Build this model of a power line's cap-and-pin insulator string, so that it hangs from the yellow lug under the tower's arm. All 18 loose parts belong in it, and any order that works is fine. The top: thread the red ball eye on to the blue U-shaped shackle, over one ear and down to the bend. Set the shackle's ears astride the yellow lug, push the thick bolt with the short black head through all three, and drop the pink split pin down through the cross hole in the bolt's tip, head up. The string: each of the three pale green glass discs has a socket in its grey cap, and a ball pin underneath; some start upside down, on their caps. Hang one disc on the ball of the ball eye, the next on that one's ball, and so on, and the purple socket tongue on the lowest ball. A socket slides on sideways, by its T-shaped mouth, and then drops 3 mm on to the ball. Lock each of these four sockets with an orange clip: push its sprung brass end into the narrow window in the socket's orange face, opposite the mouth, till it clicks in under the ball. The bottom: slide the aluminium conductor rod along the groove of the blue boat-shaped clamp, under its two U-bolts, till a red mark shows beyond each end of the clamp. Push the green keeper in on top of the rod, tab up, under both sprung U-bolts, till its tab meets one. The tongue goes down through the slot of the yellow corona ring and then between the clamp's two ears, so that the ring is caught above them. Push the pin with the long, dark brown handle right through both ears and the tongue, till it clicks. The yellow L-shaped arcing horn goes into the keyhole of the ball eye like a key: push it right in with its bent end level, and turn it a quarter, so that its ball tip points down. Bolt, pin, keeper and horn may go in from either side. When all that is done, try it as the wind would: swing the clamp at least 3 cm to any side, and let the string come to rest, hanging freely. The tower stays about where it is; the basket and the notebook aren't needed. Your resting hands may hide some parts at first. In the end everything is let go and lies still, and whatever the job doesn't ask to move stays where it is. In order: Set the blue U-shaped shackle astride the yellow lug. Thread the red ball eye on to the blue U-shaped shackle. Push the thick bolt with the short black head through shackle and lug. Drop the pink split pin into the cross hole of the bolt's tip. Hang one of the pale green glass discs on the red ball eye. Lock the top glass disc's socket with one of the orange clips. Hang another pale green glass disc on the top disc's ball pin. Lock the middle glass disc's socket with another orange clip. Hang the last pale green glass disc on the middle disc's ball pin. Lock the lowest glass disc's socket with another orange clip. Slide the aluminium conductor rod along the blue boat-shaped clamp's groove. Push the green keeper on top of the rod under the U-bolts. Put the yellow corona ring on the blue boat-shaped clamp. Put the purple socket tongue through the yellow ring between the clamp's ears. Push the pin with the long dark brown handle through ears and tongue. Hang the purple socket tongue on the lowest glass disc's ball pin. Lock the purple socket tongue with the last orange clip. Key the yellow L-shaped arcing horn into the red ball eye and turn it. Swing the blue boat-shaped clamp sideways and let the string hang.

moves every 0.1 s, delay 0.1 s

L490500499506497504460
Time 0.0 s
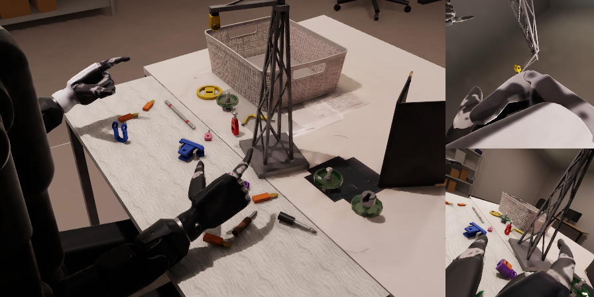C535 R499640439508489599590458488093e423661365 L435631510581458458530468590096e338659465

L480500499513493507460
L474500499516492509477
L473500500516491509500
L473499499517492509500
L474499499516492509500
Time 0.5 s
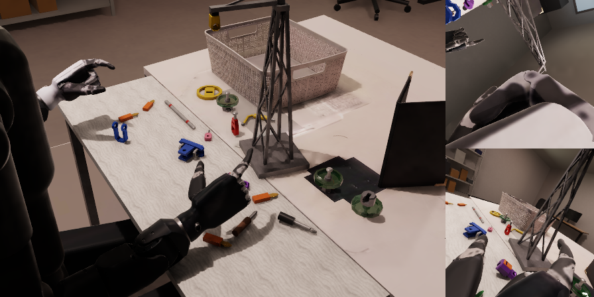C535 R499640439508489599590458488093e423661365 L427632508589478459527453584053e330656462

L475500498516492510500
L476500497516493511500
L477501497515494511500e474481493
L478501497515494511500e473479495
L479502496515495513500
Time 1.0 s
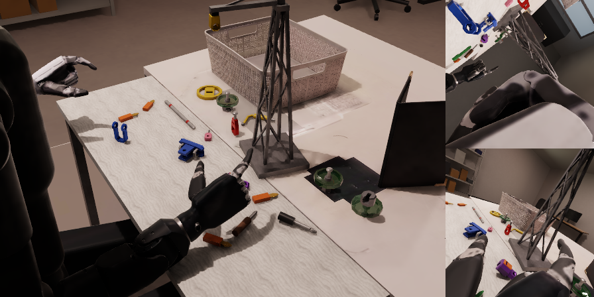C535 R499640439508489599590458488093e423661365 L416632506594507467529435570053e319648457

L479502496515495513500
L479503497515495513500
L480503497514495513500e477476494
L481503497514496514500e476473497
L481505495514497515500
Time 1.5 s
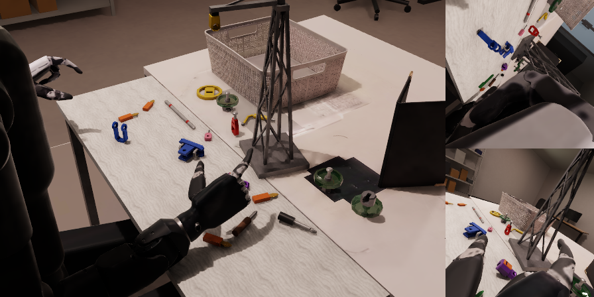C535 R499640439508489599590458488093e423661365 L408634504591536479541427555053e310638454

L482506495513498515500
L483507497513497515500
L484510498513497516500
L485511497512498515500e486478497
L487514498511499516500e487480500
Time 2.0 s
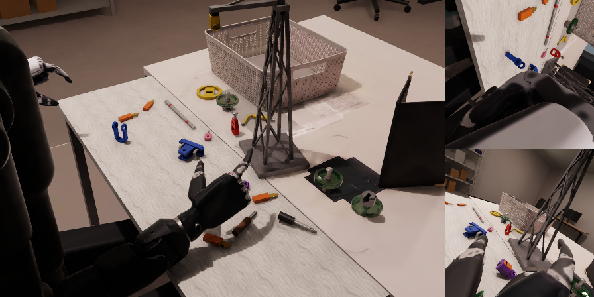C535 R499640439508489599590458488093e423661365 L401638502580559492557429542053e303630451

L489516496510500517500
L491519496509501517500
L493521496509501516500
L495523496510502516500
L497524496510503516500
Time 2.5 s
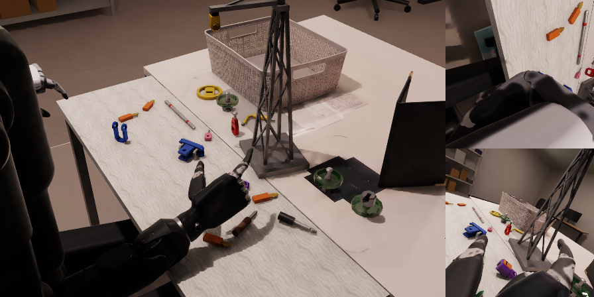C535 R499640439508489599590458488093e423661365 L397647501560580504576442529053e300625451

L497524496510503515500e500501504
L498524495510504515500e500501505
L498523495510504515500
L498520496511505514500
L500517495512506512500
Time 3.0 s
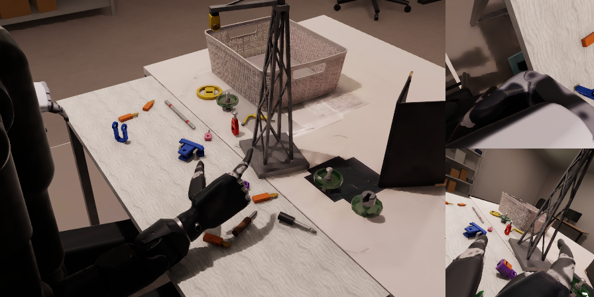C535 R499640439508489599590458488093e423661365 L394660499535592517591462515053e300626451

L500517495512506512500
L499515495512506512500e500500507
L498513495513506511500e498497509
L500509494514507510500
L501507493514508509500
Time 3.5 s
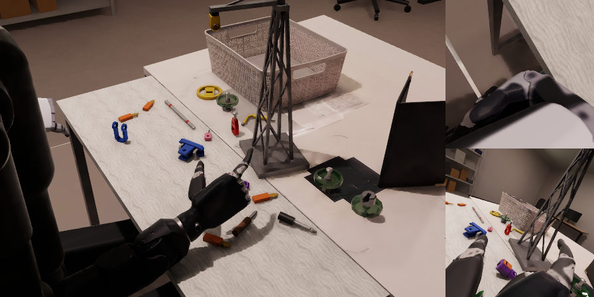C535 R499640439508489599590458488093e423661365 L393667497518591536598482498053e301627452

L503504493514508507500e500500503
L505501491515509506500e499500504
L510498490515510504500
L513496490515510503500
L524493490513509498500
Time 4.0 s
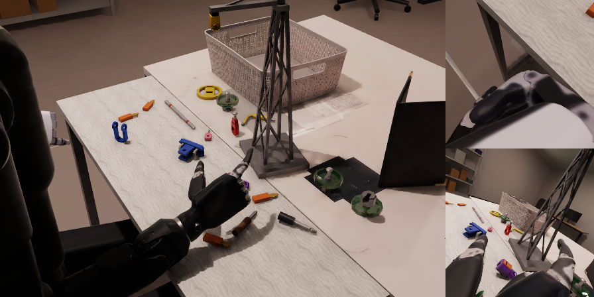C535 R499640439508489599590458488093e423661365 L395668494514580558598497480053e301628453

L534492489510508495500
L531493492507507495500e515522513
L533493495503505495500e518524521
L536494499502504495500
L541492499502504494500
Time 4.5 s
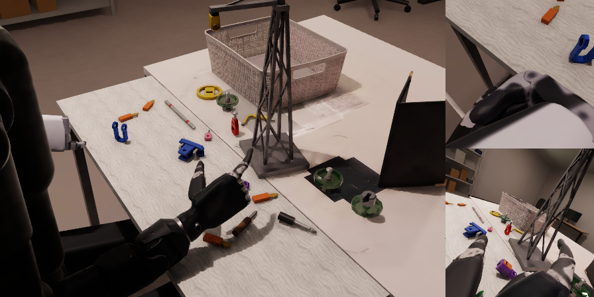C535 R499640439508489599590458488093e423661365 L408665490525572565595495469053e308636457

L541492503503504495500
L539492505503504497500e533527537
L535492506504503498500e530521542
L528493504504505498500
L522494506505504499500
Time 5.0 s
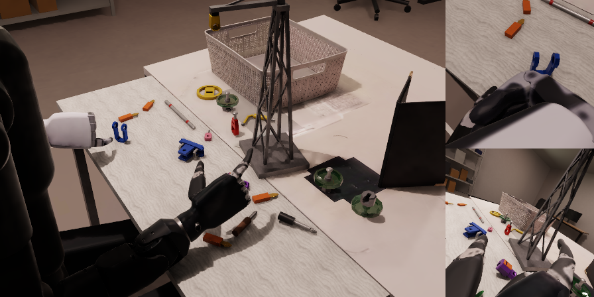C535 R499640439508489599590458488093e423661365 L425662491533568566592492462053e321648470

L515495510506501501500
L512496510505500502500e516503532
L510495508504500501500e514499536
L511495506505503501500
L510495506504502500500
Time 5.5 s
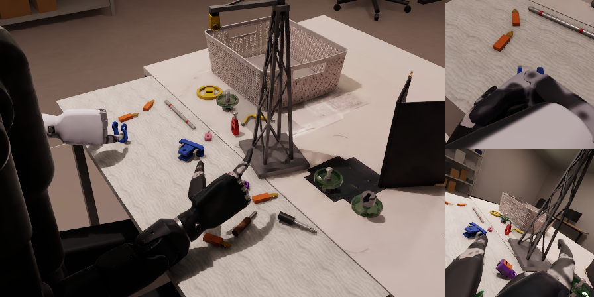C535 R499640439508489599590458488093e423661365 L430661494532565570592497461053e328650481

L508496506504501501500
L507497506504500501500e512497526
L506498505503500501500e512494530
L505497503
L504498502
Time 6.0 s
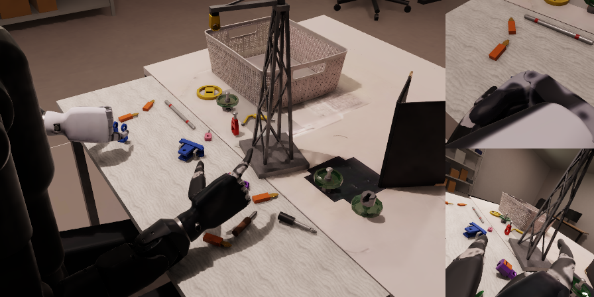C535 R499640439508489599590458488093e423661365 L432660496531562572592501460053e332650489

L502499502
L501499502
L501499502
hold
hold
hold
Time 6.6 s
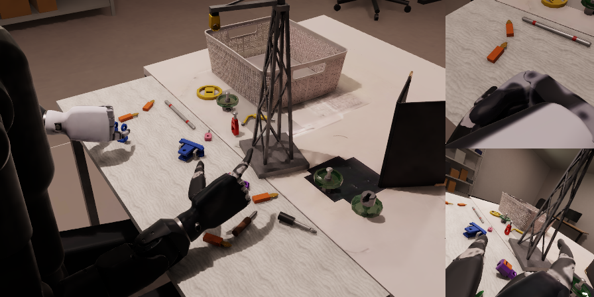C535 R499640439508489599590458488093e423661365 L433660496531562572592500460052e333649491

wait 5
L500507501
L500512501
L499514501e499493511
L499509500e501492516
L500507501
L502505503
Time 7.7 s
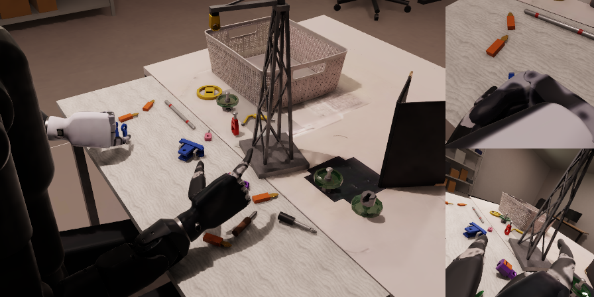C535 R499640439508489599590458488093e423661365 L433665497531562572592500461052e333648494

L501506503
L501504501e503495511
L501504501e504495512
L502505503
L501503503500500500469
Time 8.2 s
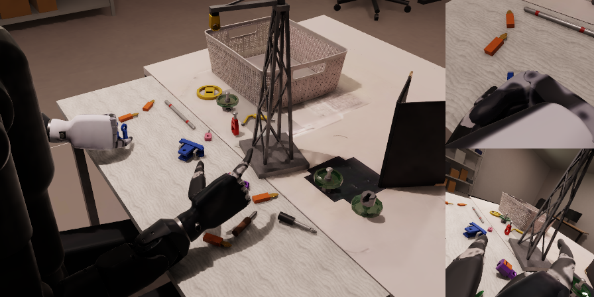C535 R499640439508489599590458488093e423661365 L433667498531562572592500461052e334647497

L501501501500501500469
L501499499500501499489
L501499499500501499493
L500499499500501499494
L500499499500500500494
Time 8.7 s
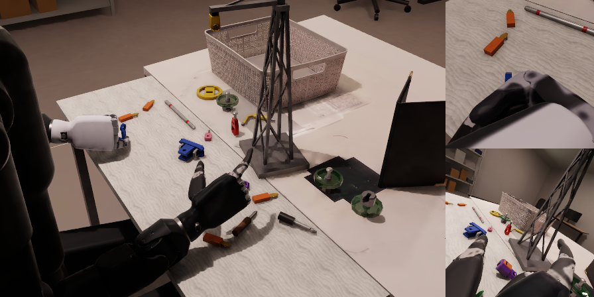C535 R499640439508489599590458488093e423661365 L433668499531562572592500461031e334646497

L500500499500500500504
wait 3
L501490500
L502480501
L512480503492497499500
L522485507485494498500
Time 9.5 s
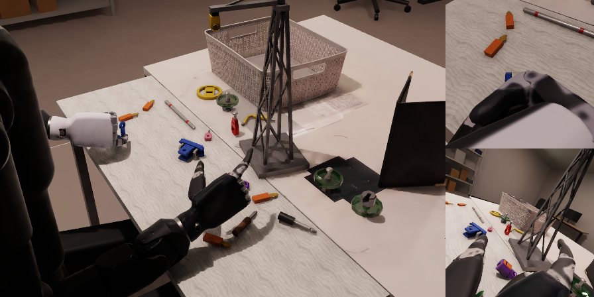C535 R499640439508489599590458488093e423661365 L434665498529567569592500461031e338647500

L529488508484493500500e543506520
L530489505484494502500e549503525
L529489501486497505500
L526489498487498506500
L521489497488498509500
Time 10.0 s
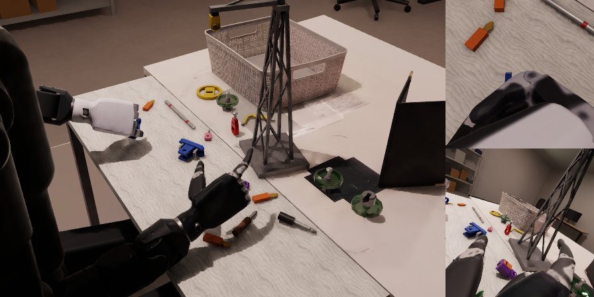C535 R499640439508489599590458488093e423661365 L443665498513587547596501471031e356647508

L517489496489499511500e551485527
L514487493489500511500e548478530
L512487493489501511500
L510485492487500509500
L508484492486498508500
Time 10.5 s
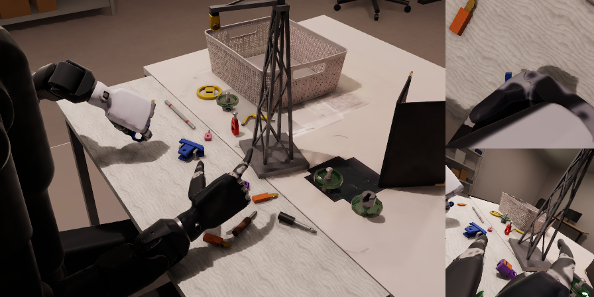C535 R499640439508489599590458488093e423661365 L446664492491597523593516468031e375641518

L506483493486496508500e529458531
L503484495488497509500
L505490496487499509500
L506497497486501509500e507477514
L506505500485503506500e494480513
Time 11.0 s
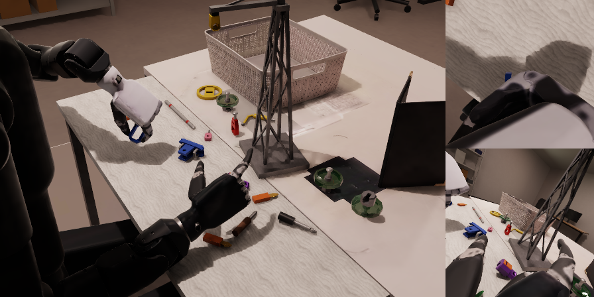C535 R499640439508489599590458488093e423661365 L447660485473596495590523463031e383629526

L504510502485504504500
L501512501483504503500
L500510499481503502500
L501504500481501499500
L501501500481500498500
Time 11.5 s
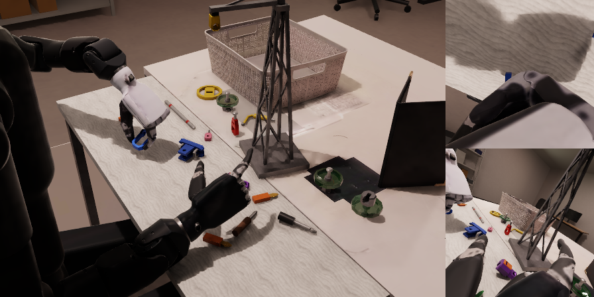C535 R499640439508489599590458488093e423661365 L448663483469591471586513450031e379626529

L500505500485499498500
L500509501491499499500e491499501
L499509499494500500500e495497502
L497509501
L499507501
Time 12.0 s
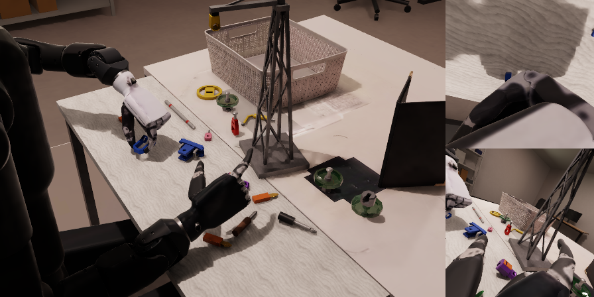C535 R499640439508489599590458488093e423661365 L449665482472584454586501449031e374627529

L500508500
L500508500
L499506499e500494503
L499503499e501493504
L499501501
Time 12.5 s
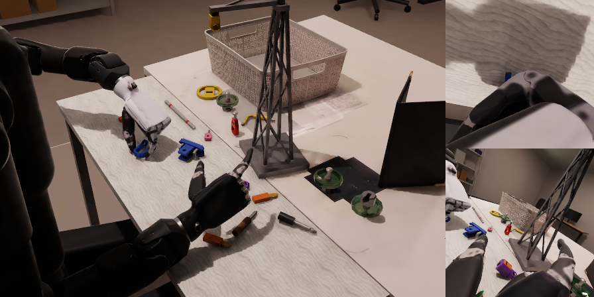C535 R499640439508489599590458488093e423661365 L448669481471583453586501448031e374627529

L501498503
L502498502
L501499501
hold
hold
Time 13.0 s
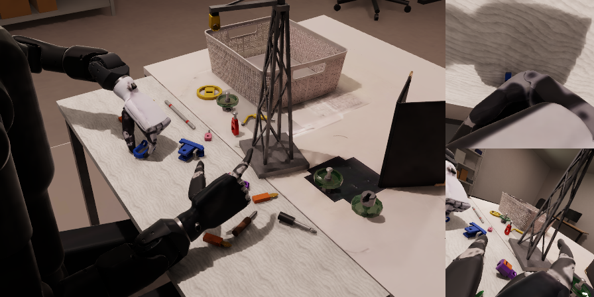C535 R499640439508489599590458488093e423661365 L448668482471584454586501449031e374626529

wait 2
L500502500
L500504500
L499505500
L499505500
L499506499e502493504
L499506498e503492505
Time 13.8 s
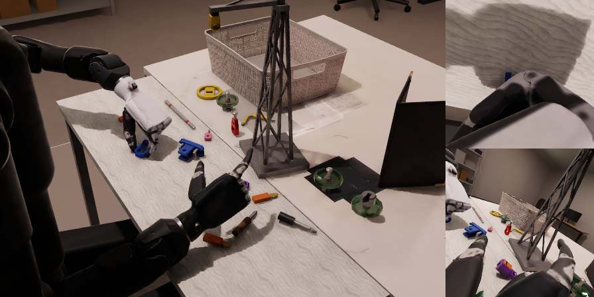C535 R499640439508489599590458488093e423661365 L449669483473584453586500450031e374626529

L497506499
L500500500500500500500
hold
hold
hold
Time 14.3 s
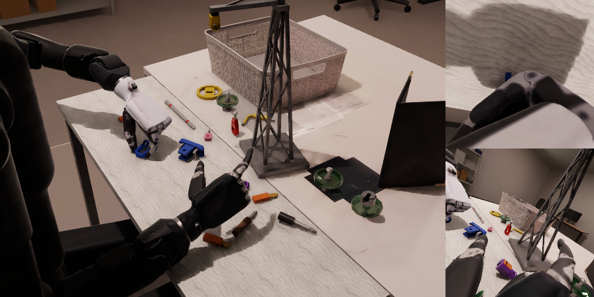C535 R499640439508489599590458488093e423661365 L449669482473584453586499449030e374623531

L500501499500500500521
L500501499500500500521
L499501499500500500510
L499501500500501501505
hold
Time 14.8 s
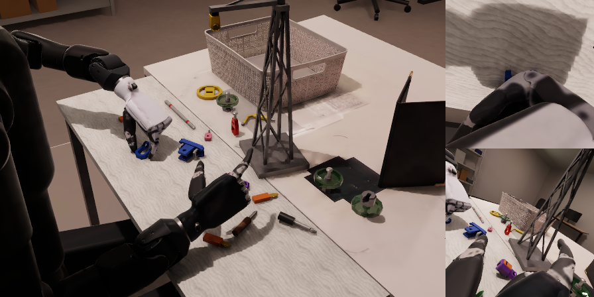C535 R499640439508489599590458488093e423661365 L449669482474584453586499449038e374623531

hold
hold
hold
hold
hold
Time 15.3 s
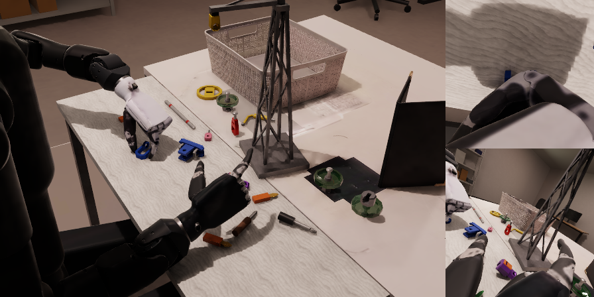C535 R499640439508489599590458488093e423661365 L449669482473584453586499449039e374623531

L501492502
L502483503
L497479501504503497507
L493477501508505494507
L485484498511507493505
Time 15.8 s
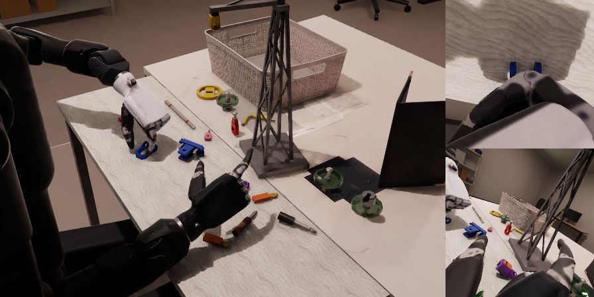C535 R499640439508489599590458488093e423661365 L447664482471586458584502445042e374620532

L481491497513508493500e489482508
L487495496508505495500e494485506
L492496497508505494500
L496496499512505491500
L501495497513504490500
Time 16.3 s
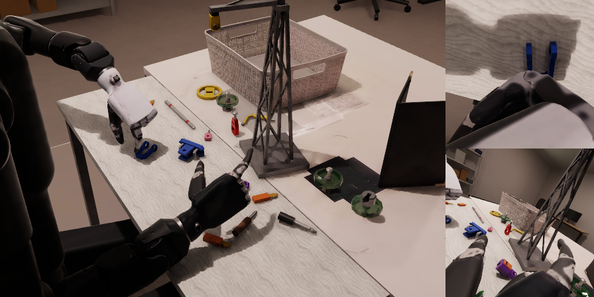C535 R499640439508489599590458488093e423661365 L442663483478596480578505438042e371616534

L507496496513503489500
L511497496513501488500
L510498492511500489500
L505499491505500493500
L504499490504499494500
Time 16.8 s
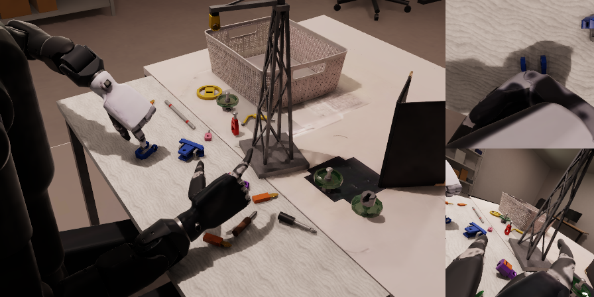C535 R499640439508489599590458488093e423661365 L445663484494600503579507439042e373619533

L505500493507496492500
L504500489505497492500
L503498487505496491500
L504496492507492489500
L501496489502495493500
